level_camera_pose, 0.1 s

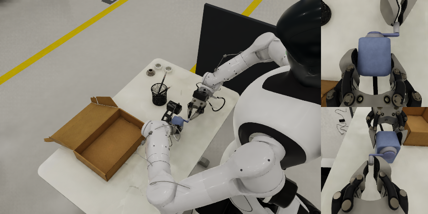R 144 1045 797, -52 26 -82, -84 1 54, 11. L 70 1056 758, 40 67 63, 84 0 -54, 62. Camera 1126, 0 77 64, 100 0 0
R536761449448526418416501554011 L518764440540567563584500446062

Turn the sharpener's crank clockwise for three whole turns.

R533755449448524418415500553009 L518764439540567563584500446020
